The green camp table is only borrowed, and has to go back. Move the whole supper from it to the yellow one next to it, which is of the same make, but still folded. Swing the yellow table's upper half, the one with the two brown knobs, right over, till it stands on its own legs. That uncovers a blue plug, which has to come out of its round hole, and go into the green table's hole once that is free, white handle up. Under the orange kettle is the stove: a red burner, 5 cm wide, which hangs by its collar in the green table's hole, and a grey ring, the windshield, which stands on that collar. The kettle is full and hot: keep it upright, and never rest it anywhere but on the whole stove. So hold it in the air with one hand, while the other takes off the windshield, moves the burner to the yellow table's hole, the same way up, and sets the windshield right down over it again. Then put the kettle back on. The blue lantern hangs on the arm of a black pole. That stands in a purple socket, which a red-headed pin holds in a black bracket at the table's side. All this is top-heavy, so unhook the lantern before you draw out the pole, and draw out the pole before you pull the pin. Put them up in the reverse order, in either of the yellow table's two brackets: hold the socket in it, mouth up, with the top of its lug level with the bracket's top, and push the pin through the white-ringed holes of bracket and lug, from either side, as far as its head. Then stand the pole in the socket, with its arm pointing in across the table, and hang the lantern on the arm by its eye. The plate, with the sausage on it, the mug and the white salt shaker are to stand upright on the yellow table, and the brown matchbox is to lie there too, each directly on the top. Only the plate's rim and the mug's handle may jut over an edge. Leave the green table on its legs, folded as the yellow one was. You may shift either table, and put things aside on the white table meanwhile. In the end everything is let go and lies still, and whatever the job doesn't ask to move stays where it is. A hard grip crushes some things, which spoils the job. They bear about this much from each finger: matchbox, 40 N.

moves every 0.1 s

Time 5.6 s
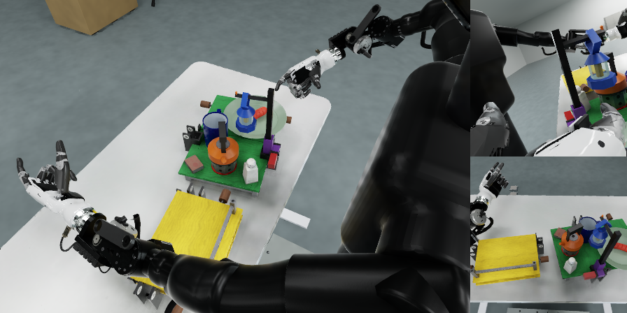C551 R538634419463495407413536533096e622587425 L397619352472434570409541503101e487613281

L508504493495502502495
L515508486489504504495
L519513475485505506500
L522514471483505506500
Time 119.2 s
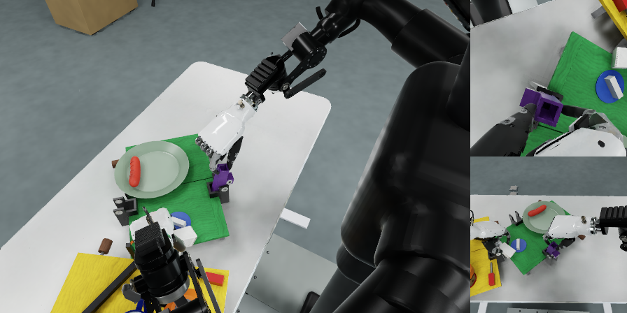C551 R488652362496594466423475441026e563572415 L465660324531592524444497583030e494602233

R494499498502501492490 L503477505500502503490
R492498498502501491490 L500474507499503506490
R491498498503501490490 L490478511496507513490
R490498498503501490490 L482485513494511518490
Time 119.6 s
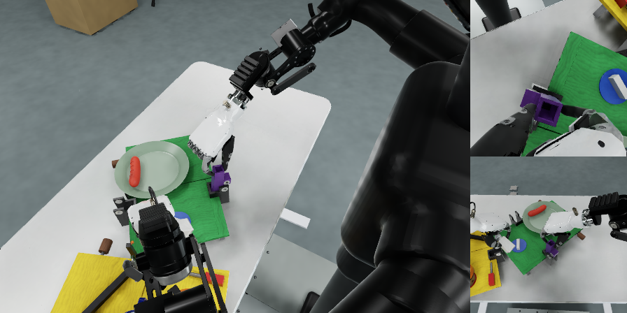C551 R486651361509594468419488442026e558571411 L463653326519597516451495587030e492599235

R491498498503500492490 L481489515493513519490
R492498498502500494490 L480491515493513520490
R495501499501500497490 L481492515493512520490
R498503500 L482494514493512520490
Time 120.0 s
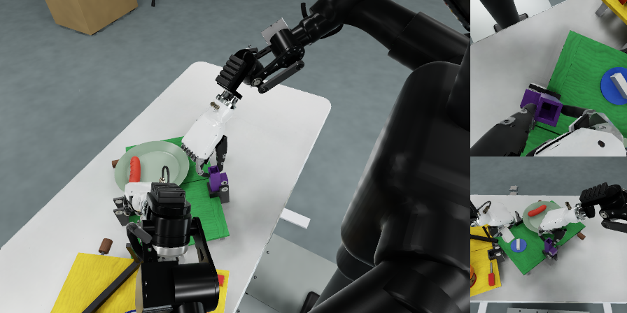C551 R483652361516594470419495442026e554571407 L454651331491600503469495595030e487597242

R499507500 L482496515494513520490
R499510500 L481497514493513519490
R500512500 L483502512493511517490e491485515
R500512500 L485506513495510516490e492485515
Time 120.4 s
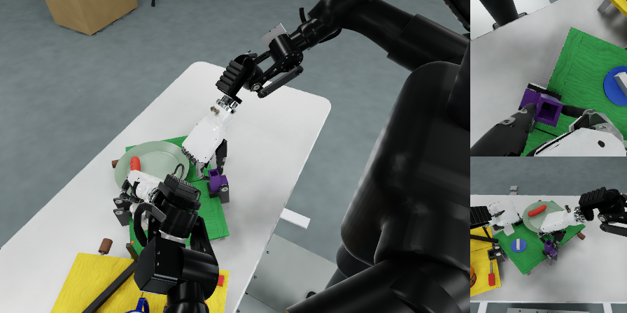C551 R483655361516594470419495442026e553573407 L446653335465594496486499599030e484594248

R500510500 L490507509498506510490
R500509500 L497511505500502503490
R500505500 L500508502
R500502500 L502503501e499496502
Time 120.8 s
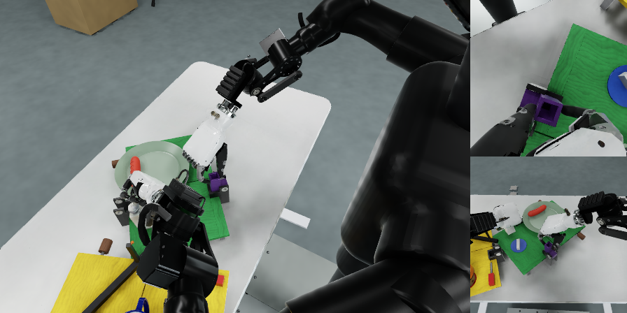C551 R483658361516594470419495442026e552575407 L444657336459591495490500599030e483593250

Le499494501
L499497502
L499497501
hold
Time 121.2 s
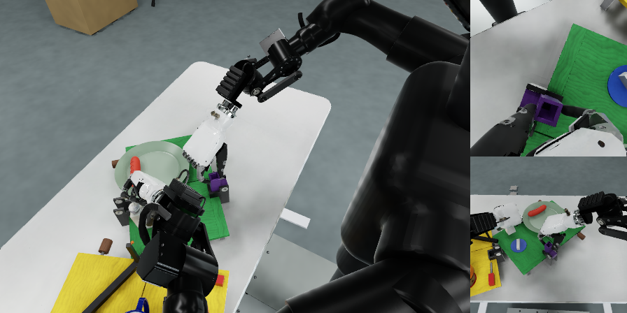C551 R483658361516594470419495442026e552575407 L444657336459591496490500599030e483593250

hold
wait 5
L502504501499500504490
L503507501499500507490
L508513501498501508490
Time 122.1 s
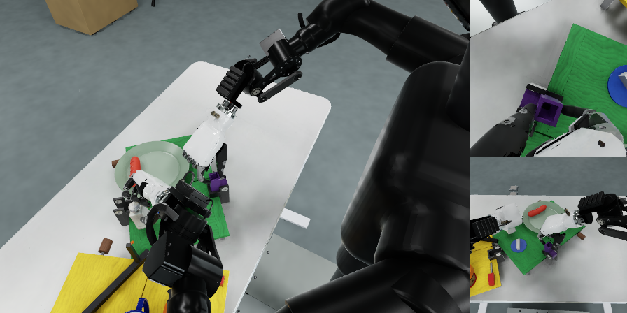C551 R483658361516594470419495442026e552575407 L444657337452588495490500599030e483593251

L507514500498500509490e497499510
L507513501498500504490e496493511
L502506503
R500500500500500500521 L499502503501501501527
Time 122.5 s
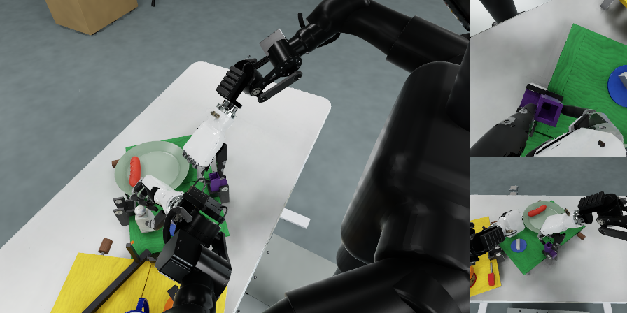C551 R483658361516594470419495442026e552575407 L446661337447585494490501599030e482593254

R500500500500500500521 L500502500500500500527
R500500500500500500514 L500502499500500500517
L500502499500500500506
hold
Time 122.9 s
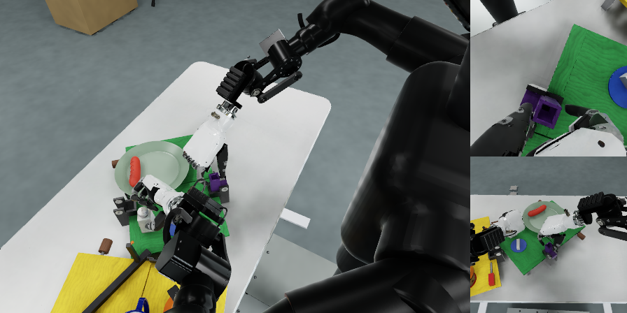C551 R484659361516594470419495442035e553575407 L446662337447585495490500600046e482593254

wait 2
R499488501500501500500 L505490500
R499477501 L509479501
R499475514494515499509 L512466501502499499500e499472498
R501480527489529497509 L513460497502497498500e500468494
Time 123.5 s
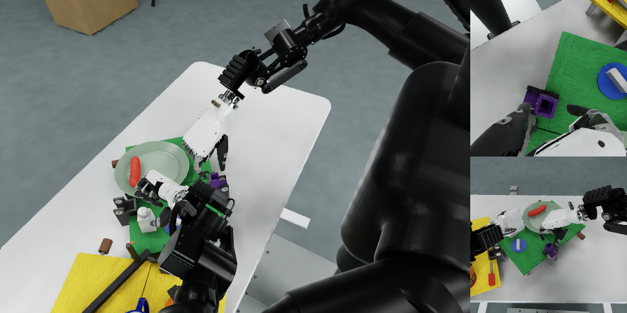C551 R483651363513591462411493455040e557572410 L450654336450586493488501599046e482587251

R503492542487539493506 L506454478508487491515
R503499546485544490500 L502456459514477483515
R503508548486546488500 L494467441515471480508
R501511547488546487500 L491476436515471478500
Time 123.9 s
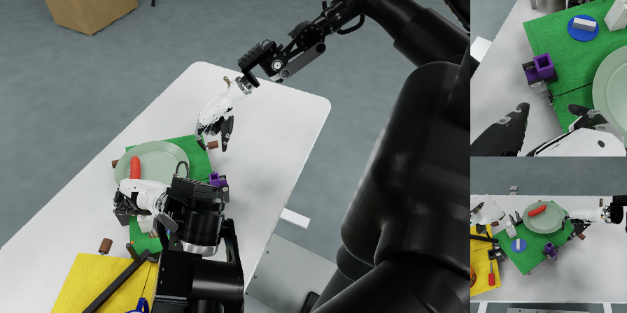C551 R483650381492581441402505519041e568573419 L452639319477597499455491589057e490578236

R500516544488546489500 L488485432515471479500
R499518541488546491500 L487490431516472481500
R503523537487545491500 L489497429515473482500
R503525534487544493500 L490500428514474483500
